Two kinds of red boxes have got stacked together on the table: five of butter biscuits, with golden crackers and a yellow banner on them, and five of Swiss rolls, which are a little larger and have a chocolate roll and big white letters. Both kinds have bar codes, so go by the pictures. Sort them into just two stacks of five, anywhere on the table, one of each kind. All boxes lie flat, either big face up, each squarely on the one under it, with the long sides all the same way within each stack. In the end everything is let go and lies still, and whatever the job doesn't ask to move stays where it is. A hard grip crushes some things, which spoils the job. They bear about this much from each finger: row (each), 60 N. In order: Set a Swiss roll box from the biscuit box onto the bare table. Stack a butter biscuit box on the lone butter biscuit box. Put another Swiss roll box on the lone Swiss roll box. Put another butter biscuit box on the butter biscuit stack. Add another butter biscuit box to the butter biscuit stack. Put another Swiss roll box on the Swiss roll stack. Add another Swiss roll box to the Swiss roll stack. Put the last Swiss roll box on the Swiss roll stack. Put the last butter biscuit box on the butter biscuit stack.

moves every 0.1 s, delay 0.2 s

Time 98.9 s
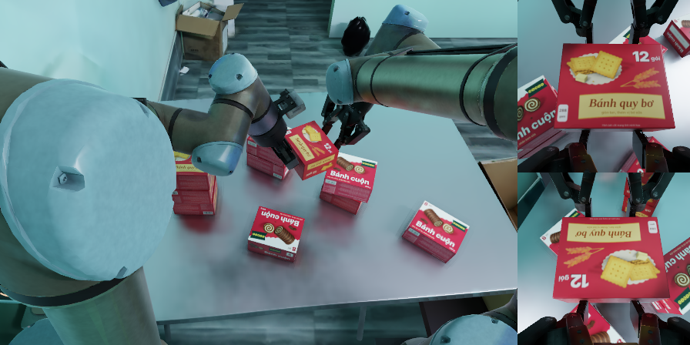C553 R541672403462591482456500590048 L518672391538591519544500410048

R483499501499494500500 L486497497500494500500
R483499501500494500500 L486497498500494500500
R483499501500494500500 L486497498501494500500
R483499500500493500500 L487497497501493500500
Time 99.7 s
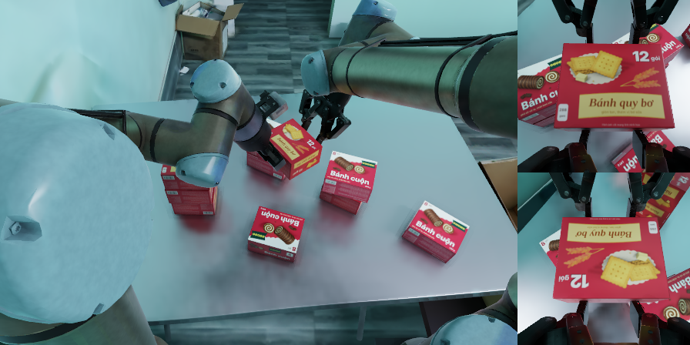C553 R530670404465591476442500582048 L508670389534591524558500418048

R484499500500494500500 L487497498500494500500
R483499500499493500500 L487497498500494500500
R483499500499493500500 L487497497500494500500
R482499500499493500500 L487497497500493500500
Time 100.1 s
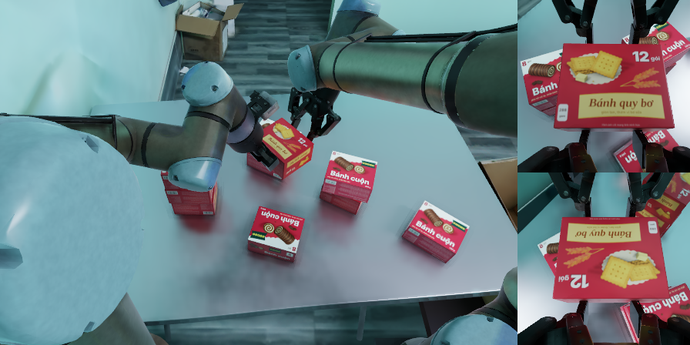C553 R524669405467591473436500577048 L504669388532591527564500423048

R483499500500494500500 L487497498501494500500
R482499500500494500500 L487497498501494500500
R483500500500494500500 L487497498501494500500
R483500500499494500500 L487497498500493500500
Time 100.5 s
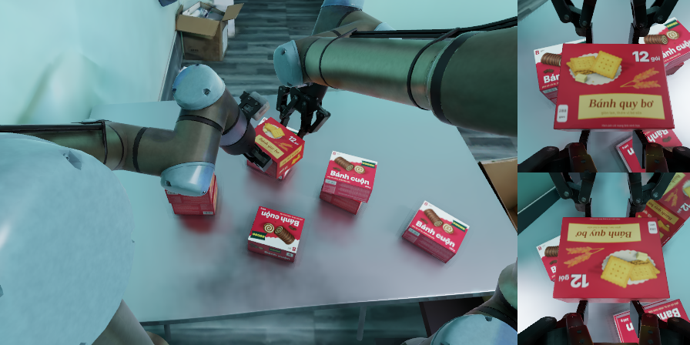C553 R518668405470591471430500572048 L499669387530591529569500428048

R483499500499494500500 L487497498500494499500
R483499500499494500500 L487497498500494500500
R483499500500493500500 L487497498500494500500
R483500500500493499500 L488497498500493500500
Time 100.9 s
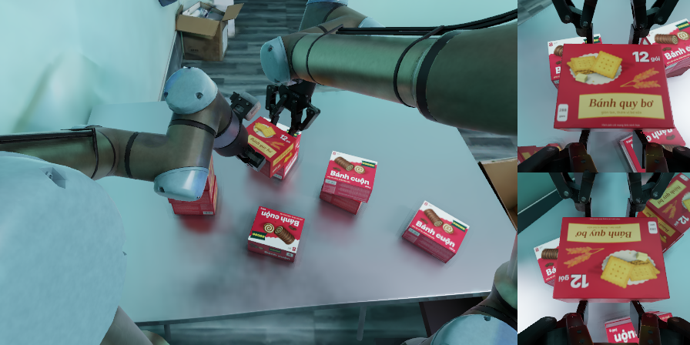C553 R512667405472591468425500566048 L495668386528591532575500434048

R483500500500493499500 L488497498500493500500
R483500500499494499500 L487497498500494500500
R483499499499494500500 L487497498500494500500
R485500499499495500500 L489498498500495500500
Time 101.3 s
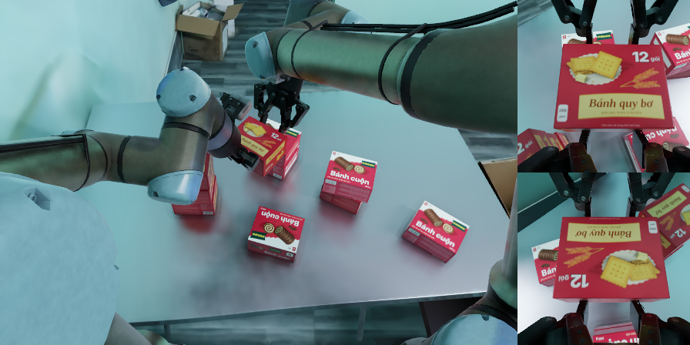C553 R507666406475591467420500560048 L491667385525591534580500440048

R485500499500495500500 L489499498500494500500
R484501499500494500500 L489499499500495500500
R482500499500493500500 L487498499501494500500
R483500499499494500500 L488498499501494500500
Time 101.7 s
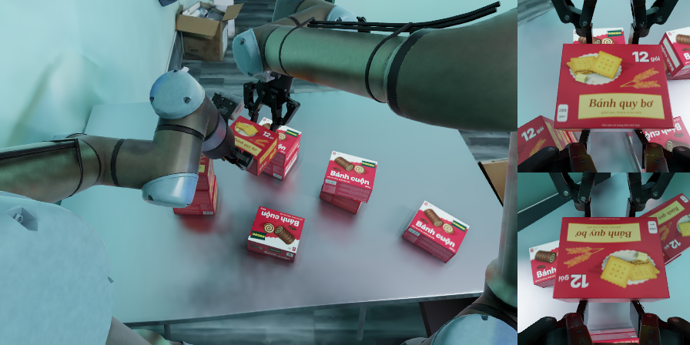C553 R501666406477591465416500555048 L487666384523591535584500445048

R483500499499494499500 L487498498501493500500
R483501499499494499500 L488498499500494500500
R482501499500493499500 L487498498500494500500
R485501499500495500500 L489498499500495500500
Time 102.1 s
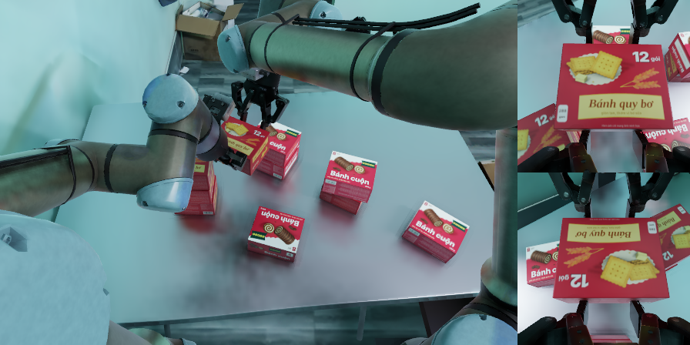C553 R495665406480591463413500548048 L483666383520591537588500452048

R485501499500495500500 L489499499500494500500
R485502499499495500500 L489499499500494500500
R482502499499493500500 L488500498500494500500
R482502498499493500500 L488499498500494500500
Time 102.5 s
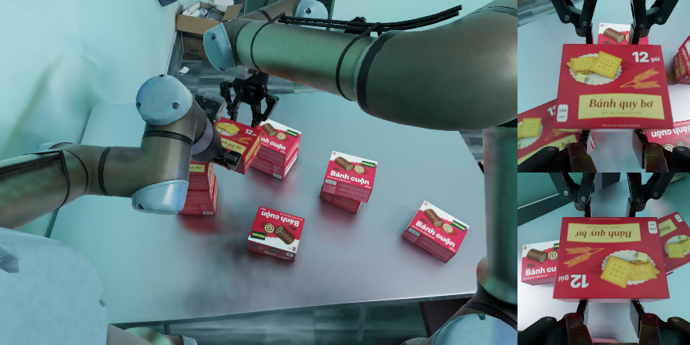C553 R490665407482591462410500543048 L479665383518591538591500458048

R483501499500493500500 L488499499500494500500
R483501498500494499500 L488499499500494500500
R483502499500494499500 L487499499501494500500
R485502498499495499500 L488500499500494500500
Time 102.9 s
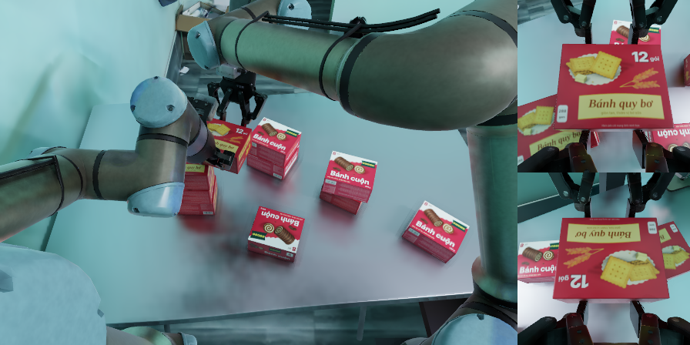C553 R484664407485591461406499535048 L475665382515591539593500465048

R485502499499494500500 L489499499501494500500
R485502498499494500500 L489499499500494500500
R483502498500494500500 L488499499501494500500
R483502498500494499500 L487499499500494500500
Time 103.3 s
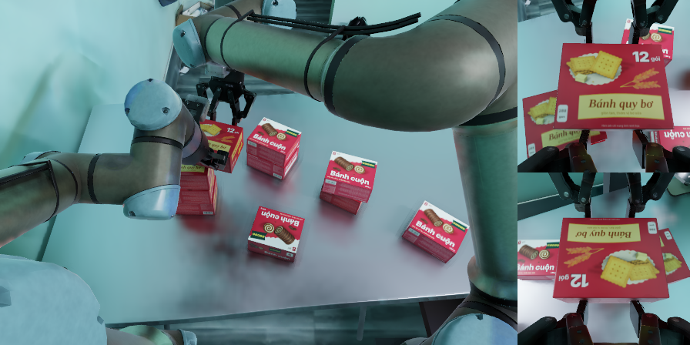C553 R479664407488591460404500529048 L471665381512591540596500471048

R482502498500494499500 L487499499500494500500
R483502498499494499500 L488499499500494500500
R483502498499494500500 L488499499500494500500
R485502498499494500500 L489499499500494500500
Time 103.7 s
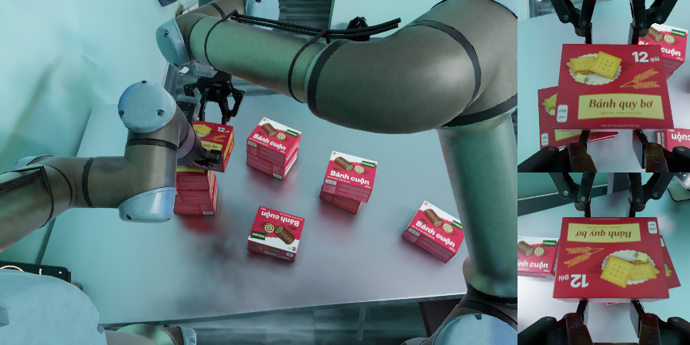C553 R473664407491591459402500522048 L467664381509591541598500478048

R484502498500494500500 L488499500500494500500
R484503498500494499500 L489501499500494500500
R483503498500494499500 L488501499500494500500
R483503498499494499500 L488500499501494500500
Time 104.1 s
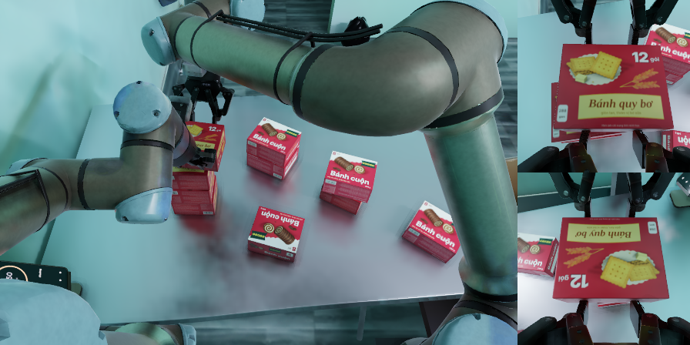C553 R467664407493591459401499515048 L463664381506591541599500485048

R483503498499494500500 L487500500501494500500
R484503498499494500500 L488500500500494500500
R487507498500495500500 L490505500500495500500
R490511498500496499500 L492508500500496500500
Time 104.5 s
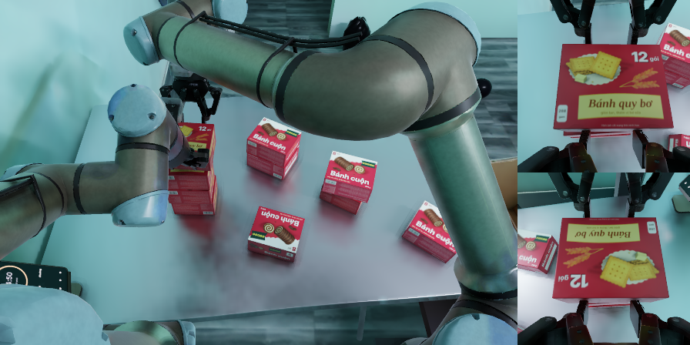C553 R461664407497591458400500507048 L459664380503591542600500492048

R495513498 L495510500
R498512498 L497509501
R500510498 L499508501
R500509498 L499506501
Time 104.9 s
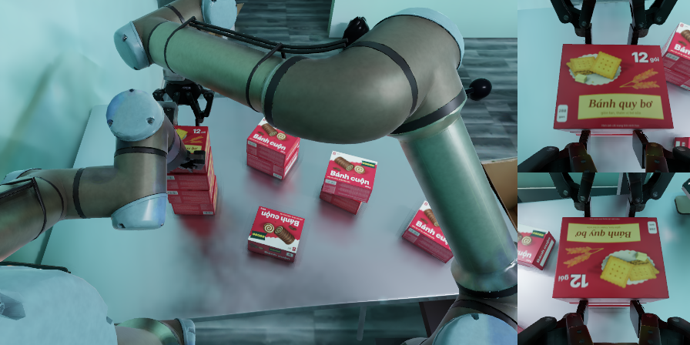C553 R458667407498591458400500503048 L457667380502591542600500496048

R500506499 L499503499
R501505501 L499501497
R501502506 L499499492
R501498512 L499496487
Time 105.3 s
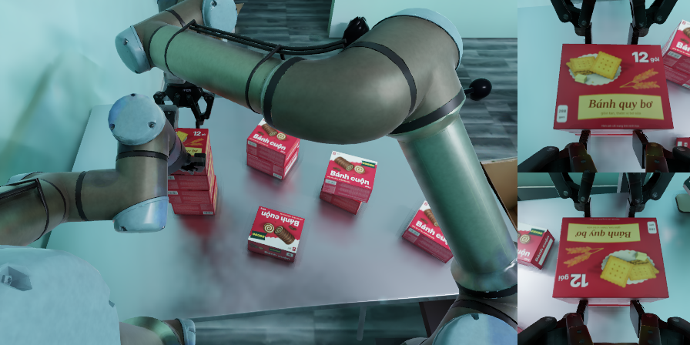C553 R458668407499591458400500503048 L457669380502591542600500497048

R501493513 L499492487
R501490510 L499488490
R501488507 L499486493
R502487507 L499484494
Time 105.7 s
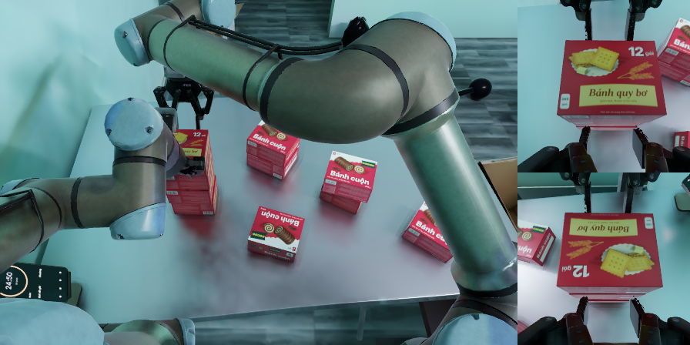C553 R458667410499591458400500503048 L457667376502591542600500497048

R502487508 L499485494
R502487508 L499485493
R501488508 L498485493
R502488507 L499485493
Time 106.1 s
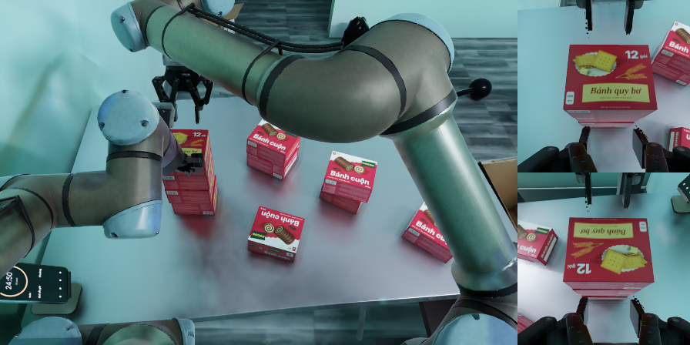C553 R458661412499591458400500503048 L457661374502591542600500497048

R501488507 L499485494
R502488507 L499485494
R501488507 L499484494
R502491506 L499487495
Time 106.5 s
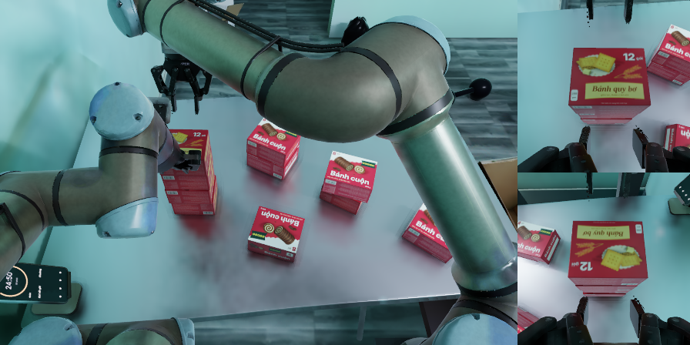C553 R458656415499591458400500503048 L457656371502591542600500497048

R501496504 L499493497
R502501502
R501502501
R502503501
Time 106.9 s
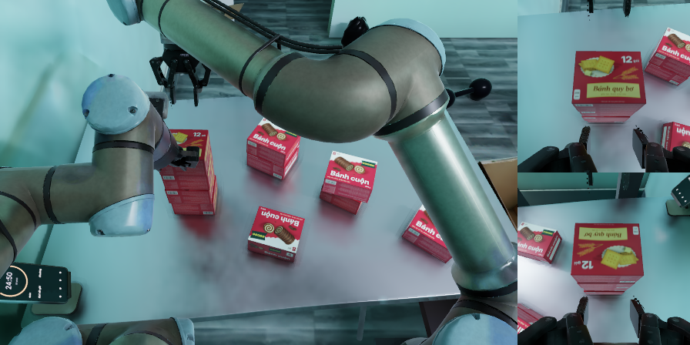C553 R458652416499591458400500503048 L457652370502591542600500497048

R501503501
R501503501
R501502500
hold
hold
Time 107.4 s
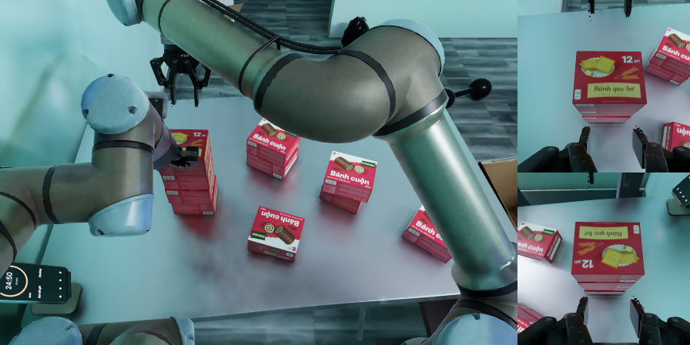C553 R458652416499591458400500503048 L457652370502591542600500497048

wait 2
L513511496500502500500
L537530486500506500500
L548539479500508500500
L532527484500505500500
L510509494
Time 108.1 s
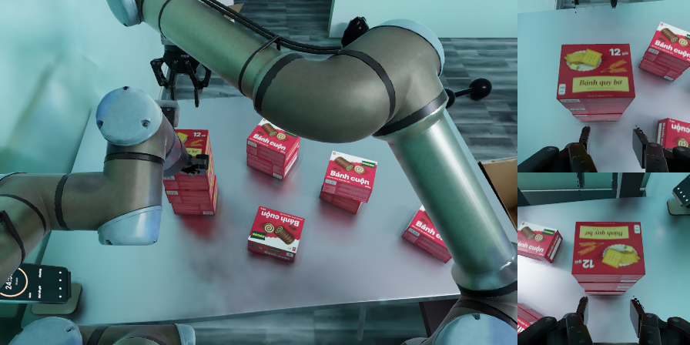C553 R458653416499591458400500503048 L464658367503590543600500493048

hold
hold
hold
L502503500499501501500
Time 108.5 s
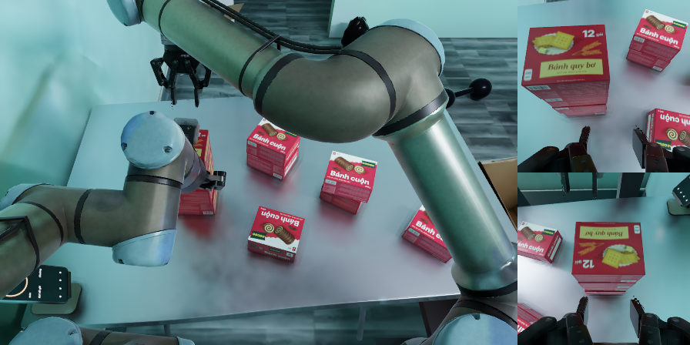C553 R458653416499591458400500503048 L469662365505590543599500490048

L510510502499502501500
L521520503500504500500
L532531503500505500500
L541542498500506500500
L547549493499507500500
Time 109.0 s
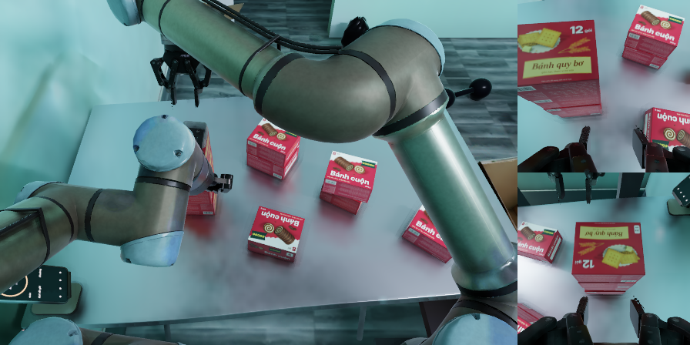C553 R458652416499591458400500503048 L474666365506591542599500487048

L550554485500507500500
L549556478500508500500
L546555470500508500500
L539551467500507500500
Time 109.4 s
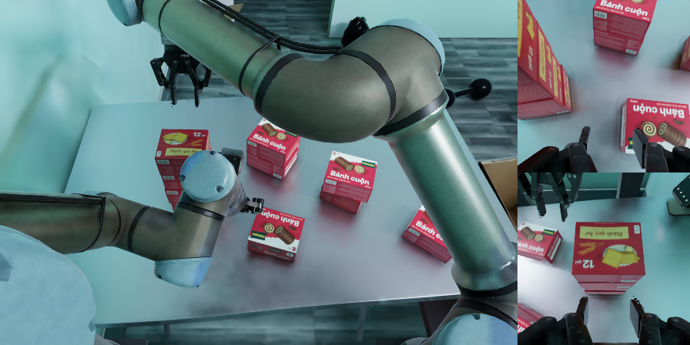C553 R458652416499591458400500503048 L490684362509591541598500479048

L531543468500506500500
L522534473500504500500
L513521482500503500500
L505510491
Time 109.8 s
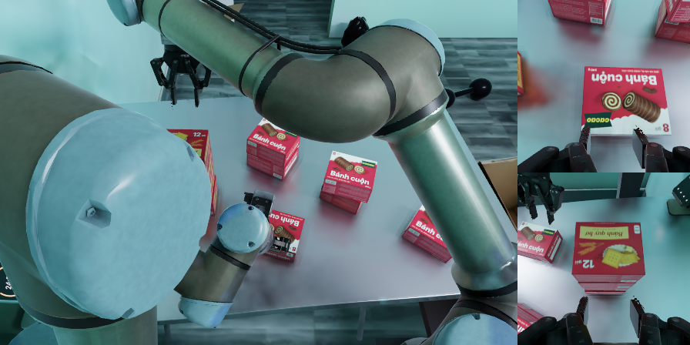C553 R458652416499591458400500503048 L504701351513590541596500470048

L501503497
hold
hold
hold
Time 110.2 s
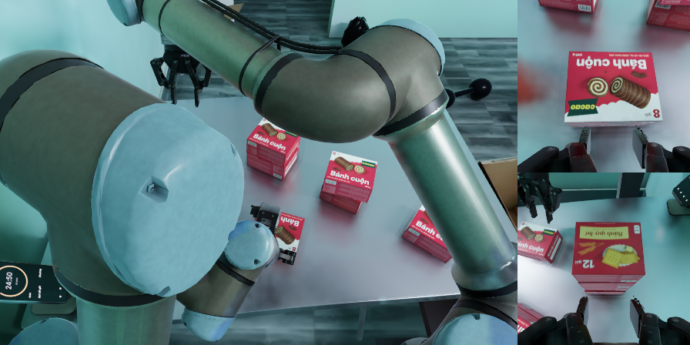C553 R458652416499591458400500503048 L506705348513590540595500469048

R503500499
R510498496500502500500
R522496490500504500500
R533495483500506500500
R541496477500506500500
R546498472500506500500
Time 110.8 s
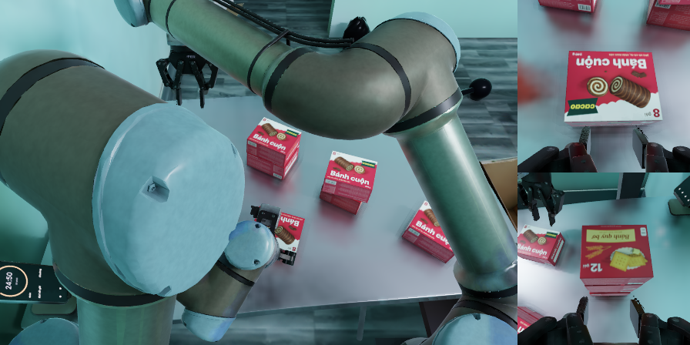C553 R463652414498591458400500506048 L506705348513590540595500469048

R547501469500506500500
R545503468500506500500
R537504472500505500500
R524503481500504500500
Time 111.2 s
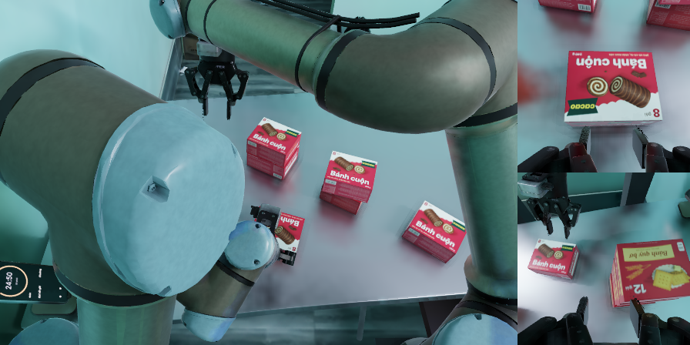C553 R479652404495591458401501513048 L506705348513590540595500469048

R510501492
R502500498
hold
hold
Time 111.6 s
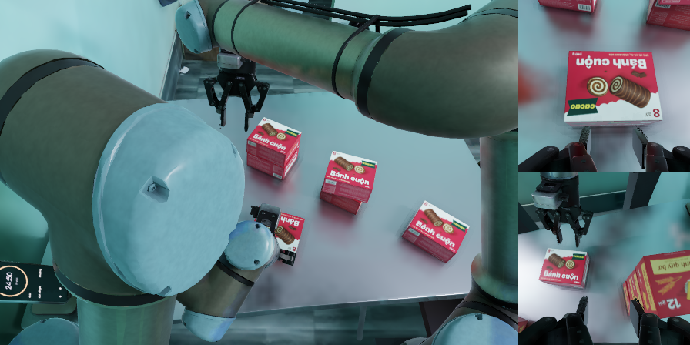C553 R487652398493591459402501518048 L506705348513590540595500469048

hold
R502507499
R508526498500501501500
R518551495500503501500
R530573489500505500500
R539584481500506500500
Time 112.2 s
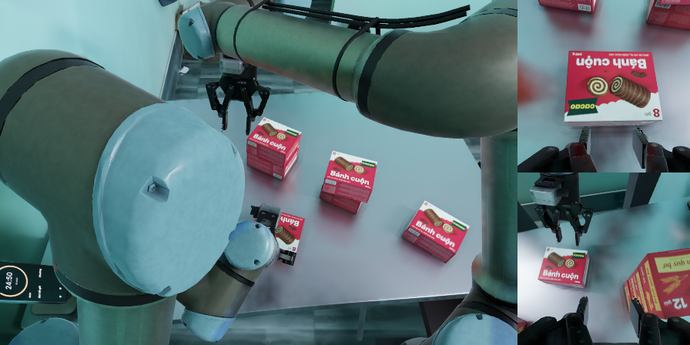C553 R489658397492591459402500518048 L506705348513590540595500469048

R547587473500507500500
R550582467499507500500
R548570464499506500500
R540553467500505500500
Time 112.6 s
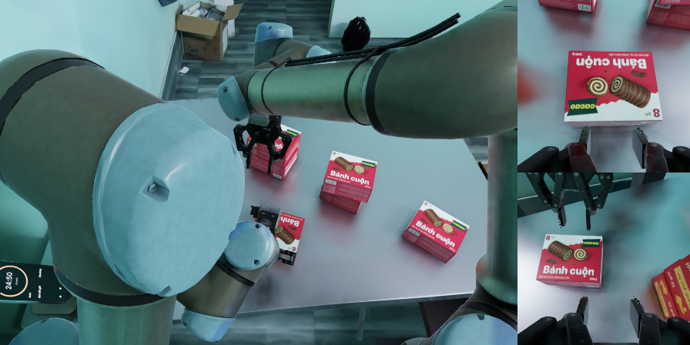C553 R503687390489591459403500526048 L506705348513590540595500469048

R527534476500503500500
R512515488
R503504498
hold
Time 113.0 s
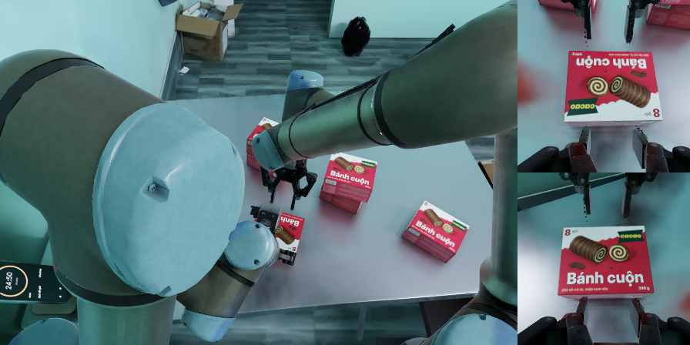C553 R516704380487591460405500531048 L506705348513590540595500469048

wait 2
R500507499 L501506500
R500513499 L501511501
R501518499500499499500 L502516501
R500518499 L502516501500499500500
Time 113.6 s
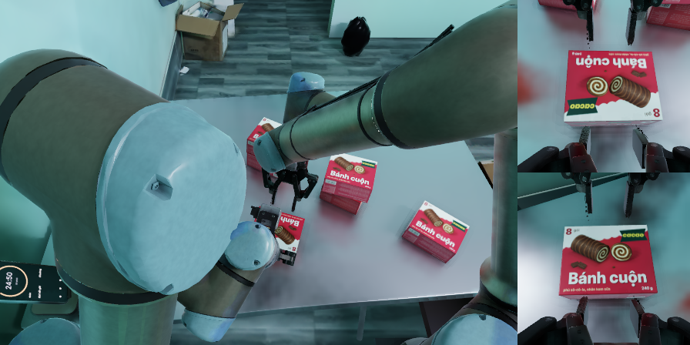C553 R516706379486591460405500531048 L506706348513590540595500469048

R501518499 L502517501
R500517499500499500500 L502516501
R501516499 L502515501500499500500
R500512499 L502510500
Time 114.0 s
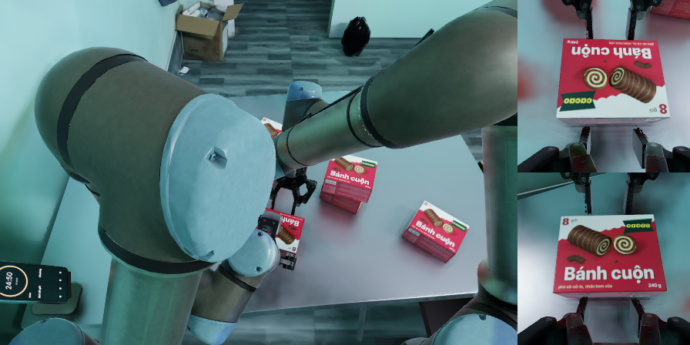C553 R517712379487591460405500531048 L506712348513591540595500469048

R499507495 L502505505
R498502491 L503501509
R498501492 L502500508
R498499495 L502500505
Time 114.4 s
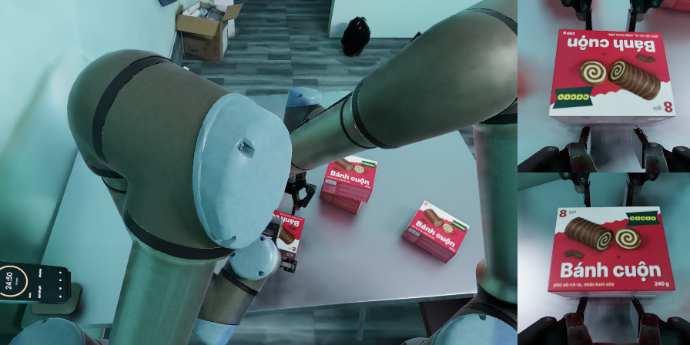C553 R517716379488591460405500530048 L507715349513591540595500470048

R498499496 L501500504
R498498496 L502498504
R498497498 L501497503
R499491499 L501491503
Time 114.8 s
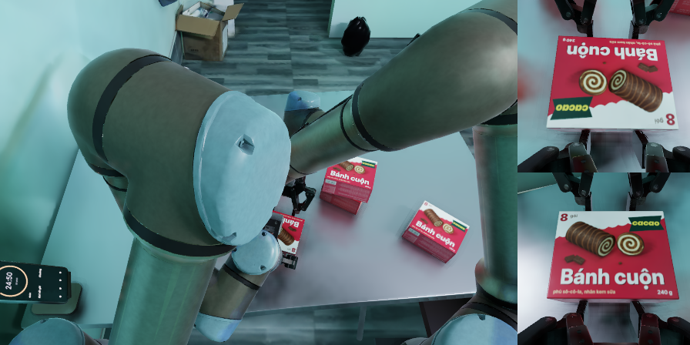C553 R516716377488591460405500530048 L508715350512591540595500470048

R499486499 L501485503
R499481500 L501481502
R498482500 L500481502
R498482500 L500482502
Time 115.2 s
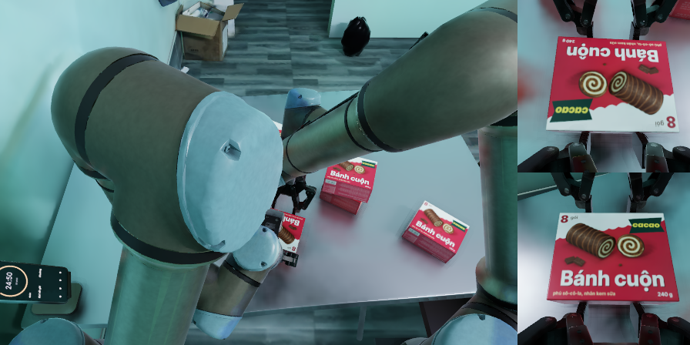C553 R516713376488591460405500530048 L508713350512591540595500470048

R499489500 L500488502
R499494500 L501494501
L501498501
L501499501
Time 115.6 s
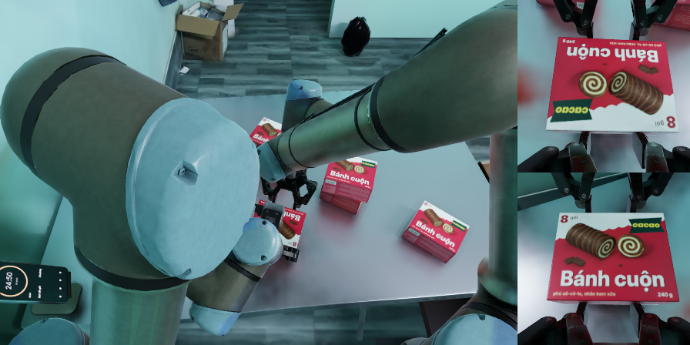C553 R516708376488591460405500530048 L508708351512591540595500470048

L500498502
L500498502
L500498502
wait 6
R499496504 L501495506
R499492509 L500492511
R500490513 L500489515500501500500
R501489513500501500500 L500488516
R501490513 L501488516
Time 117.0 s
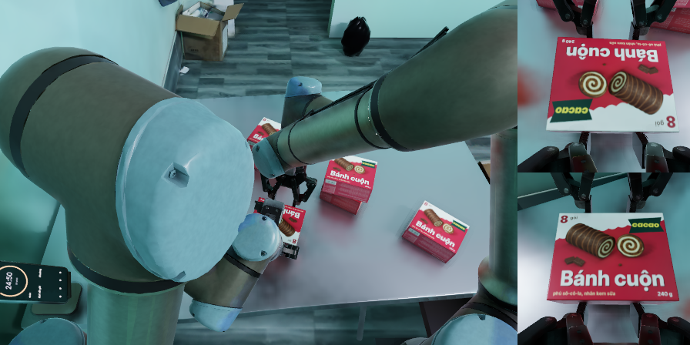C553 R516706378488591460405500530048 L507706352512591540595500470048

R500489513500502500500 L501488516501501499500
R500490513 L500489515
R500490513 L500488515501502499500
R500490513499501500500 L501488515
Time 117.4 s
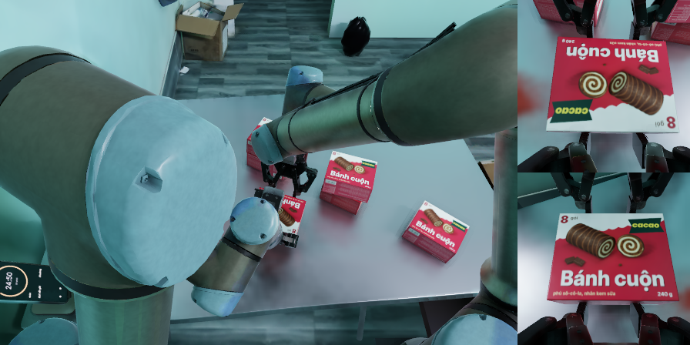C553 R516703383487591460405500531048 L507703357513591540595500469048

R501490513 L501488516
R501491513500502500500 L501489515500501500500
R501491513 L500488515
R501491512 L500488515500502500500
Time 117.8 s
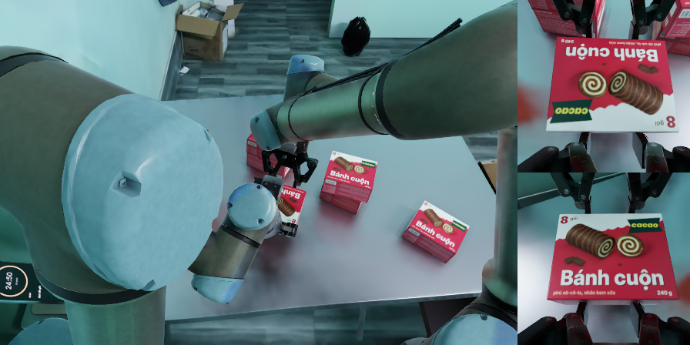C553 R516699388487591460405500533048 L507699362514591540595500467048

R500490513500501500500 L500488516
R500491513 L500489516
R500491513499502500500 L500488515501501500500
R501491512 L500488515
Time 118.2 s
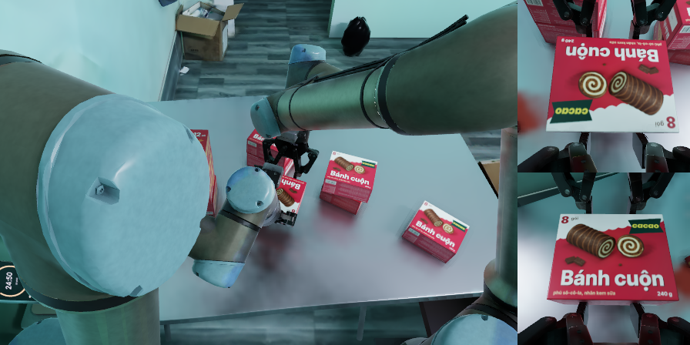C553 R517695392486591461406500534048 L507696367514591539594500466048

R501491512 L500488515501502500500
R501492513 L500488515
R500492513500501500500 L500488515
R501492513 L501488515500501499500
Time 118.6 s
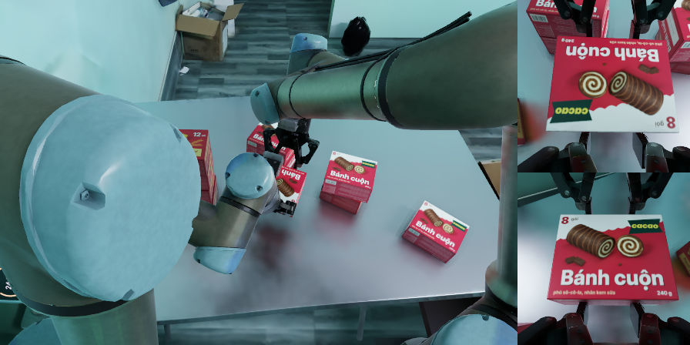C553 R517692397485591460407500536048 L507692372514591539593501464048

R501491512500502500500 L500488515
R501491513 L500488516500502499500
R500491512 L500488515
R500492513499501500500 L500489515
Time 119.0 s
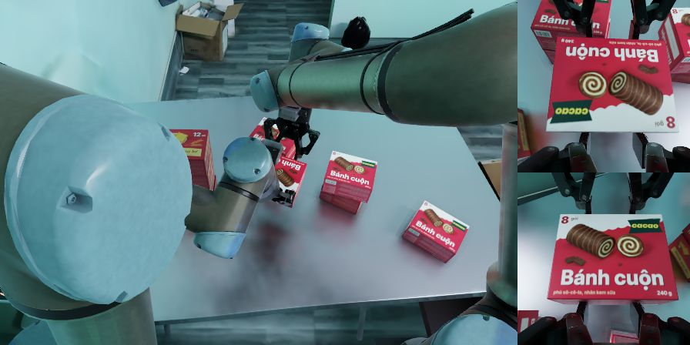C553 R517688402484591461407500537048 L507689376515591539593500463048

R501492512500502500500 L500488515501501500500
R501492513 L500488516
R500492513 L500488516500502500500
R500491513499501500500 L500488515
